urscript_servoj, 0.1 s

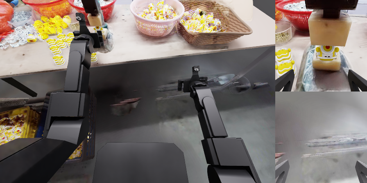R joints -5 9 1 -85 0 0 35, 602 -271 -82, 83 -8 -56, 1 -99 16, 99. L joints 29 -7 -1 78 7 1 -32, 752 256 98, 96 3 -27, 3 -100 0, 78. Torso joints 140. Base. Camera 218 26 442, 50 0 -86, 1 -100 1
servoj([-0.0904, 0.1650, 0.0192, -1.4889, -0.0068, 0.0065, 0.6052]) # right
rq_move(2) # right
servoj([0.4996, -0.1267, -0.0127, 1.3647, 0.1158, 0.0190, -0.5630]) # left
rq_move(57) # left
set_torso([0.140])
set_base([0.000, 0.000, 0.0000])

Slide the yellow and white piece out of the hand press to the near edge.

servoj([0.5083, -0.1162, -0.0166, 1.3633, 0.1102, 0.0190, -0.5643]) # left
rq_move(55) # left
set_base([0.000, 0.000, 0.0002])
